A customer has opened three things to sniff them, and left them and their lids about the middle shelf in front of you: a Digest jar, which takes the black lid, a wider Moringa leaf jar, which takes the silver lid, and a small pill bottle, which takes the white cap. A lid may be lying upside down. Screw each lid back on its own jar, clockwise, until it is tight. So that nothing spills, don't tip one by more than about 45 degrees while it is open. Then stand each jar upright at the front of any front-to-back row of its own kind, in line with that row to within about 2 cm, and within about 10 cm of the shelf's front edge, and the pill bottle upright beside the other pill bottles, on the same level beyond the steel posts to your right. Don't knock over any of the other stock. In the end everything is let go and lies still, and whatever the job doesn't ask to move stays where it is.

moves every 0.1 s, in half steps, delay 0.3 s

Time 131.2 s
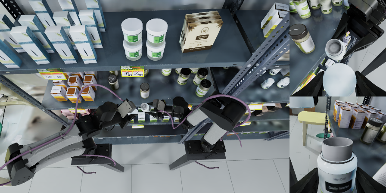C561 R502697340404521521517482597045 L486685329570553549556503417038

R495464490509494509490 L507484508504500492490
R495464492509494509490 L508484506504500492490
R495464492509496509490 L508484506504500492490
R495470492509496509490 L508484506503498492490
R495472492507496508490 L507484508504498494490
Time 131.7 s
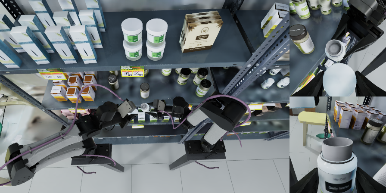C561 R502697339404520521517482597045 L486685329570552549556502417038

R496472494507496508490 L507484508504498494490
R496472494507496508490 L505484508504498494490
R497472492507496508490 L505484508504498494490
R495472492508496506490 L505486508504498494490
R495472492508496506490 L505484508504498494490
R497472492508496506490 L505484508504498494490
R496472494508496506490 L505486508504498494490
R496472494508496506490 L505484508504498494490
R497474492508496506490 L505484508504498494490
R495474492508496506490 L507484508504498494490
R495474492508496506490 L505484508504498494490
R497474492508496506490 L493484514504494496490
R496474494508496506490 L481486519502492498490
R497474492508496506490 L444486531502480504490
R495474492508496506490 L409490538499470510490
R486464495509502509490 L378494530497464512490
R480452501513508509490 L362504519493462514490
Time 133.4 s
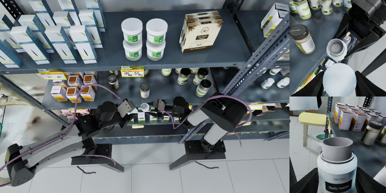C561 R502696339404519520517481597045 L484684330569552550558502418038

R453426517521530513490 L358514497491460509490
R428400533529548516490 L361518479492462503490
R402394554531572524490 L372520462496464498490
R399402576530590530490 L383522450498468494490
R404448588522604533490 L425522447498484494490
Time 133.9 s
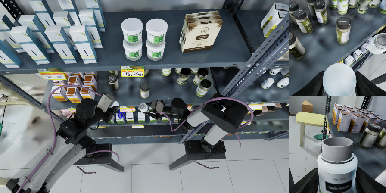C561 R498693338405518525521477595045 L458680337549551570581505441038

R416478593516610539490 L469520450501500492490
R430500588511610547490 L528506462504528492490
R441510578509606553490 L548498477506534492490
R454528565503596554490 L549496487506534494490
R463548552497586552490 L530494494506520494490
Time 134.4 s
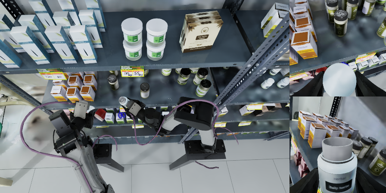C561 R470691347425503566561467572045 L431683331519552583597504475038

R472564538491572544490 L518494497504512496490
R472576528488562537490 L512496499502508496490
R483564519488546527490 L510496501502506496490
R489554511491534519490 L508496501502506496490
R498538504493520512490 L508496501502506496490
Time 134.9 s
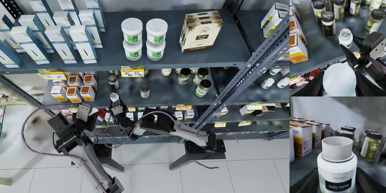C561 R455707359469488594595486529045 L436683329530550581593503464038

R496524502496510508490 L506496500502504496490
R496512500498504506490 L506496500500504494490
R494504500498502506490 L506498500500502494490
R492502496 L504498500
R492502494 L504498500
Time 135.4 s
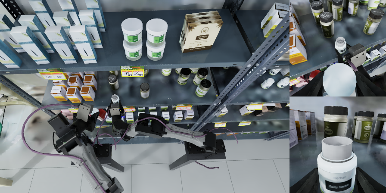C561 R454718362487489599599495512045 L436683328531549581592504462038

R492502494 L504498500
R492502494 L506498502
R492502494 L506496502
R492502496 L504496502
R496502498 L500496502
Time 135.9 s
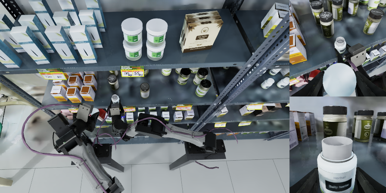C561 R453718362488489599599498512045 L436683328531550581593503462038

R496502498 L500496504
L502496502
L502496502
L500496504
L500496502
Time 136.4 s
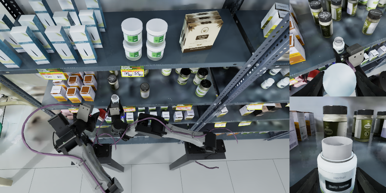C561 R453718363489490599599498511045 L437683328532550581592502462038

L500496504
L502496502
L502496502
L500496502
L502498502
L502498502
L502496502
L502496502
L502498502
L502498502
L502496502
L502498502
L502496502
R500502500500500498515 L502496502
R500502500500500498515 L502498502
R502500500500500500511 L502496502
R502496502 L502496502
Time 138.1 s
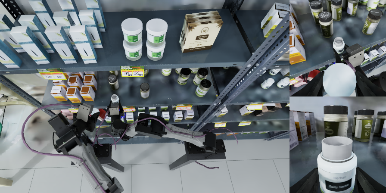C561 R453718362488490599599498511046 L437683328532550581592502462038

R506494506 L502496502
R506494506 L502498502
R503492514502504504500 L502496502
R503490522501504508500 L502498502
R503490522501504508500 L502498502
R507492518502504504500 L502498502
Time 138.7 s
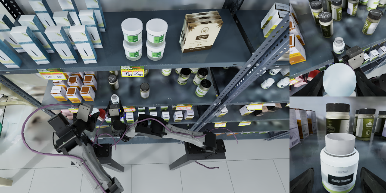C561 R452719361487490599599497512058 L437683328532549581593502462038

R507492514 L502498502
R507492514
R509492515
R509492515
R509492515
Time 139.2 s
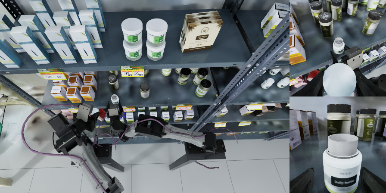C561 R451719362488490599599498512058 L437683328532549581592502462038

R509492515
R509492515
R509492515
R509492515
R507492512
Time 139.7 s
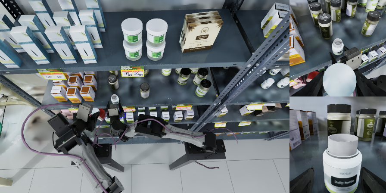C561 R451719362488490599599498512058 L437682328533548581592501461038

R505494510
R503496508
R502498504
R502498504
R502498504
R502498502
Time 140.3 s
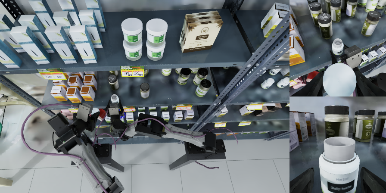C561 R452718363489489599599499511058 L437682329533548581592501461038

R502498502
hold
R502498504
R502498502
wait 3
R501498508500502502500
R503498512
R503498510
R501500508
R502502504
R502502504
R500502504
R502502504
R500502504
R502502504
R502502504
R500502504
R500502504
R500502504
R502502504
R500502504
R500502504
R500502504
R500502504
R500502502
R500504502
R500504502500500502474
R500504502500500502474
R500504502500500500486
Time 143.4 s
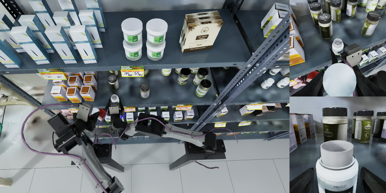C561 R452718364490489599599500510058 L437682329533548581592501461038

R500506500500500500487
R500506498500500500487
R500506498500500498487
R500506498
R500506498
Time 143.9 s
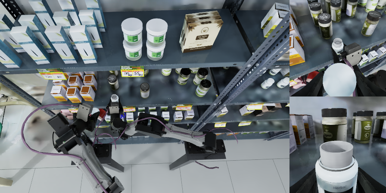C561 R452717365491488599600501510045 L437682329533548581592501461038

R500506498
R500506498
R500506498
R500506498
R500506498
R500506498
R500506498
R500506498
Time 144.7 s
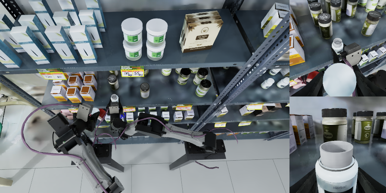C561 R452717365491488599600501510045 L437682329533548581592501461038

R500506498
R500506498
R500506500
R500506498
R500498496
R501490492
R507464484500496496490
R513438477502492494490
R530396476507480490490
R539356480511470487490
R547320481517454487490
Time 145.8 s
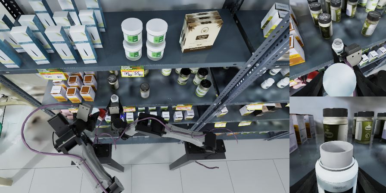C561 R453717364489488599599499511045 L437682329533548581592501461038

R545288485518442493490
R554286477518428497490
R558302466514418493490
R566348444507406486490 L514500505498506502490
R567386426501398482490 L525500510496510504490
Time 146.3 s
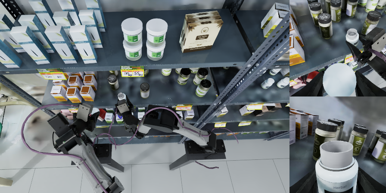C561 R467703362467493594592476531045 L437682329533548581592501461038

R566440406493394484490 L561498524494522508490
R565480392487394483490 L572492541493520510490
R558520381481398487490 L587486554497514508490
R554540377477404490490 L586482568502502506490
R535530390482420499490 L600476558510504501490
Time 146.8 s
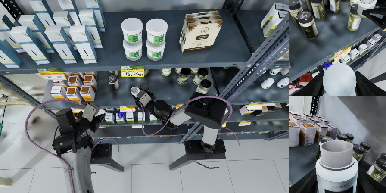C561 R489685356426505567562467571045 L447684327549554569581502441038

R520510405490436505490 L613468543519510491490
R500476432501456514490 L621458524523516481490
R493462455507470514490 L624454506524520471490
R492456473513482515490 L600456502520514471490
R493452484515488515490 L576458501516510473490
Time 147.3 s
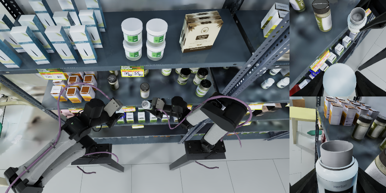C561 R502698343407523528524480595045 L470688330558563551564503423038

R495454488515492515490 L546456509513500477490
R495454490515494515490 L525462510511498481490
R497454492515494515490 L513468509509496487490
R497454492515494513490 L508476506507496490490
R497454492515494513490 L506480504506498492490
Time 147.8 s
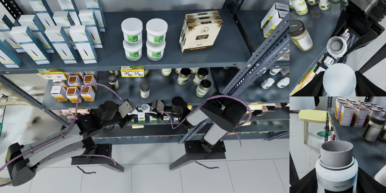C561 R501698339405523520516483597045 L486686329570555547555502416038

R497456492515496513490 L506480504506498492490
R497456492515496513490 L506480502506498492490
R496456494515496513490 L506482502506498492490
R496456494515496513490 L506482502504498494490
R496456494515496513490 L506482502504498494490
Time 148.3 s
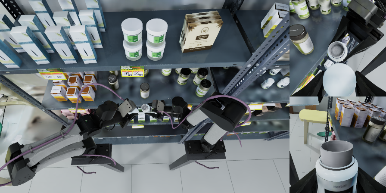C561 R501698339405523520516483597045 L486685330570552548556501417038

R496456494515496513490 L506480502504500494490
R496456494515496513490 L506480502504500494490
R496456494513496513490 L506480502506500494490
R496462494511496511490 L504480502506498494490
R496474496507498508490 L504480504506498494490
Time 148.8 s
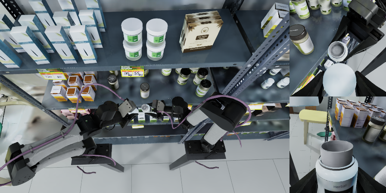C561 R501698339405522520516482597045 L486685330570552548556501417038

R498486496504498504490 L506482502504500494490
R500492498 L506480502504500494490
R500494498 L506480502504500494490
R498494498 L504480502506498494490
R498494496 L504480504506498494490
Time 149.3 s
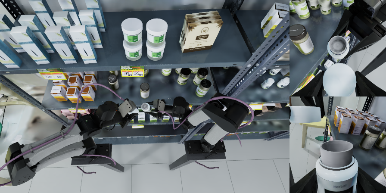C561 R501693339403517520516478596045 L486685330570552548556502417038

R498494498 L504480504506498494490
R500494498 L506480502504500494490
R500494498 L506480502504500494490
R498494498 L506480502504500494490
R498494498 L506480502506498494490
R498494498 L510480507506498492490
R498494498 L513482509506498492490
R498494498 L529482520506498492490
R500494498 L540484527506498492490
R500494498 L552478533509498491490
R500494498 L560470538511500487490
R496490496 L554456535513498483490
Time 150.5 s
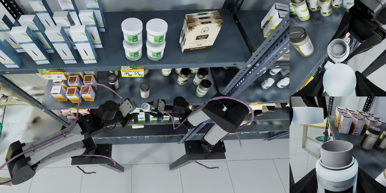C561 R501693339403517520516478596045 L488686331570552549556502417038

R492484494506496504490 L540460529511498485490
R492484496506496504490 L525468518509498489490
R494484496506496504490 L515472509506498492490
R494484498504498504490 L512472507504498494490
R494484500504498504490 L510474505504498494490
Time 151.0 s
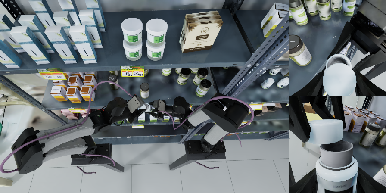C561 R502695339404518521517479596045 L496687336571550549556502417038

R494486500504498504490 L510474505504498494490
R496486502 L510476503504500494490
R496486502 L510476503504500494490
R496486502 L508476503502500494490
R496488502 L508476503502500494490
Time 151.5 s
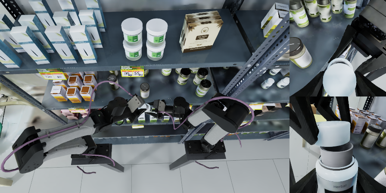C561 R502694338404518520516479596045 L497686337572549550556503417038

R496488502 L508476503504500494490
R496488502 L508478504504498494490
R496488502 L508478504504498494490
R496488504 L508478504504498494490
R496488502 L508478503
R496490502 L508480503
R496490502 L508480503
R496492502 L506480502
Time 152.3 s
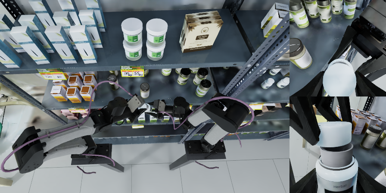C561 R502694338403517519515479596045 L497686337572548550556503417038

R496492502 L506480502
R496492502 L506480502
R496492502 L506480502
R496492502 L506480502
R496492502 L506482502
R496494502 L506484502
R498496502 L504488502
R498498502 L504488502
R498498504 L504488502
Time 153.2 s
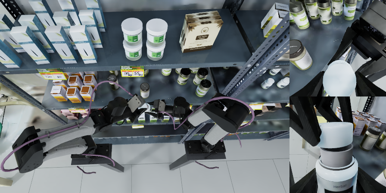C561 R502693338403516519516478596045 L497685337572547551556503417038

R498498504 L504490502
L502492500
L502492500
L502492500
R498502504 L502492502
L502492500
L502492500
L502492500
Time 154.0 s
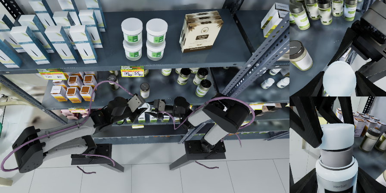C561 R501692338403515519515477596045 L497684337572547551557503418038

L502492500
R500504502 L502492500
R500504502 L504492500
R500506500 L504492500
R502506500 L504492500500500500490
R502508500 L504492500
R502508500 L504496500500500504490
R502508500 L502506500500500506490
R502508500 L502516500497500508490
R502508500 L502526500495500510490
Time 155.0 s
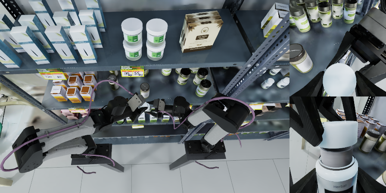C561 R501692339403515519515477596045 L498682337573546552557503418038

R502508500 L502528500495500510490
R502506500 L502526500495500510490
R502504500 L502522498495502510490
L502522498496502508490
L500520496496502508490
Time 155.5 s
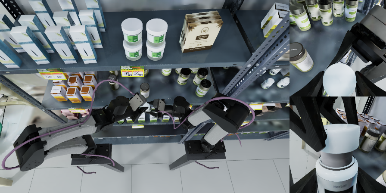C561 R501692339403516519515477596045 L499684338571548552557504418038

L498520496496502508490
R500496498 L498518496496502506490
R500494498 L498518496496502506490
R500494500 L498518496496502506490
R500496500 L498518496496502506490
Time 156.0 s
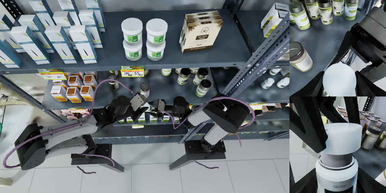C561 R501693339403517520516478596045 L499684338570549551557504418038

R500496500 L498518496496502506490
R500494498 L498518498498500506490
R500494498 L496518496498502506490
R498494498 L496518496496502506490
R498494498 L498516496496502506490
R500494498 L496516496498502506490
R498494498 L496516496498502506490
R498494498 L496516496498502506490
R500494498 L496516496496500506490
R498494498 L496516496496500506490
R498494498 L498516496498502506490
R498494498 L498514496
R498494498 L498512496
R498494498 L500512496
R498494498 L498512496
R498494498 L500512496
R498494498 L500512496
R498494498 L500512496
R498494498 L500512496
R498492498 L498512496
R498492498 L498510496498502502490
R500490498 L496508498
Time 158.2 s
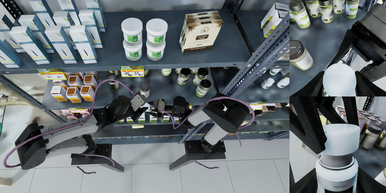C561 R501694339404518520516479596045 L499685338569550552558504418038

R498490498 L494508498498502498490
R498492498 L492508497
R498490498 L494508494
R498490498 L494508494
R500492498 L494510494
R500492498 L494510494
R500492498 L494510494
R500492498 L496508494
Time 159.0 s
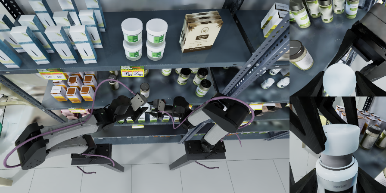C561 R501694339404518520516478596046 L499685338569550551558504418038

R500494498 L496506494498504496490
R502500500 L498502496
L498504496
L498504496
L498504496
L498504496
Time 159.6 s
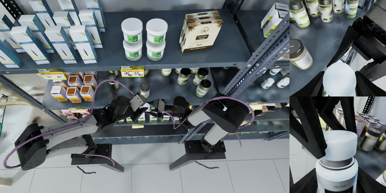C561 R501692339403516519515477596045 L498686338570550551557503418038

L498504496
L498504496
L498504496
L498504496
L498504496
L498504498
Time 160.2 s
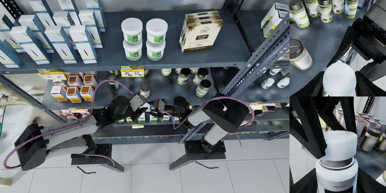C561 R501692339403516519515477596045 L498686338571549551557503418038

L498504498
L498504498
L498504498
L498504500
L498504500
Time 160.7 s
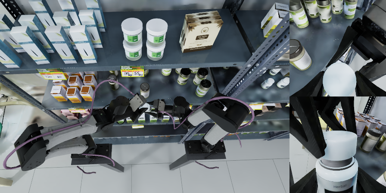C561 R501692338403516518515477596045 L499686338571549550556502417038

L498504500
L498504500
L496504500
L496504500498500502514
L498502502500500502509
L494504500500500502531
L492502501500498502522
R500504500 L486496501502496502513
R500504500 L482490499
R500504500 L478470497500494498500
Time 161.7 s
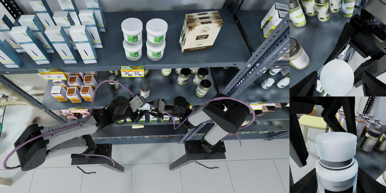C561 R501692338403515519515477596045 L498687337572550548555501416064

R500504500 L474460494498492498500
R498504498 L480456497466474494494
R498504498 L490452503439456486494
R500504500 L497456508411434480500
R500504500 L496478506395418481500
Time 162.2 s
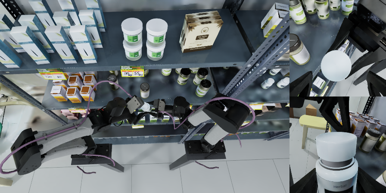C561 R501692338403515519515477596045 L495686334571552547555499417069

R500504500 L492500503385404485500
R500504498 L488506501385394487500
R498504498 L486506499388386489500
R500504498 L484504499394380491500
R500504500 L484506499402372496500
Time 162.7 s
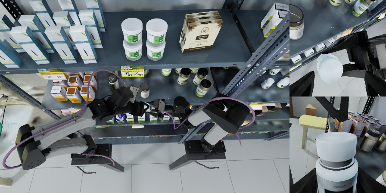C561 R501692338403515519515477596045 L497678334561569540578455456065

R500504500 L484508499408368502500
R500504500 L482510497423382507500
R498504498 L480510497439398510500
R498504498 L476508494463430510500
R500504500 L478504495479456511500
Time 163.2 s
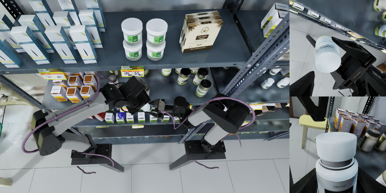C561 R501692338403515519515477596045 L500677335543587525574451546065

R500504500 L482500499491474509500
R500504500 L488498503497484508500
R498504498 L490496505501490508500
R498504498 L492496505503494508500
R500504498 L492496505503494508500
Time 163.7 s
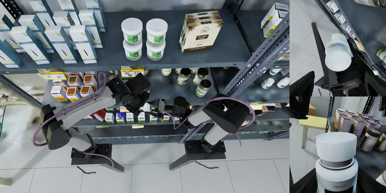C561 R501692338403515519515477596045 L499678334534593518554466577065

R500504500 L492496505503494508500
R500504500 L494496506503494508500
R500504500 L494496506503496508500
R498504498 L494496506506496506500
R498504498 L494496508506496506500
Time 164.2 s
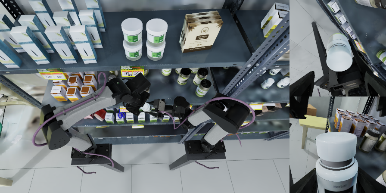C561 R501692338403515519515477596045 L499678334533593517552467578065

R500504500 L494496508506496506500
R500504500 L494496508506496506500
R500504500 L494496508506496506500
R498504498 L494496508506496506500
R498504498 L494496506504496506500
R500504500 L496496504502496506500
R500504500 L498498502
R500504500
R498504498
